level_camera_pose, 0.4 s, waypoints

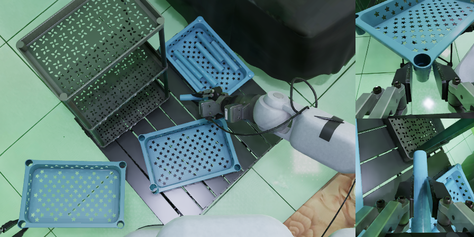R 49 1206 358, -61 71 37, -8 -52 85, 18. L -411 1149 -11, 55 64 54, 71 -1 -71, 24. Camera 1340, 0 97 24, 100 0 0
R512802339439571537492448585018 L397787247555564554571499429024

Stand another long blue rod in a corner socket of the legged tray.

R497801329435569531456433559000 L397787247555564554571499429000
